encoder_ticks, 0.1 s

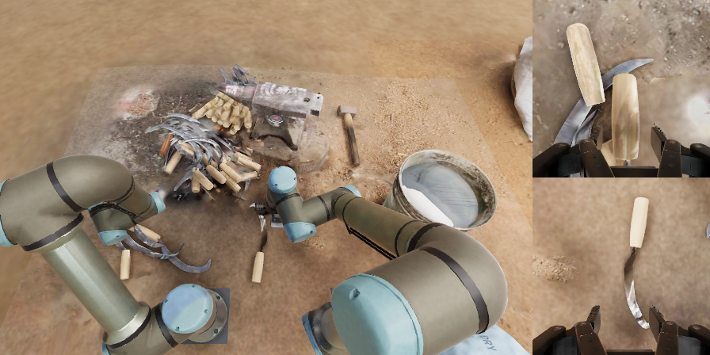R joints 111 -90 137 -144 -89 22, 320 22 256, 10 7 -99, 1 100 7, 58. L joints 122 -49 123 -180 -93 -186, 408 647 89, 27 10 -96, 60 -79 8, 58. Camera -87 48 1197, 52 0 -86, -1 -100 0
3308,1026,3606,410,1036,2303,58,3435,1485,3443,5,991,-63,58

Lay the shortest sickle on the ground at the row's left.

3308,1026,3606,410,1036,2303,58,3433,1498,3438,-3,993,-71,58
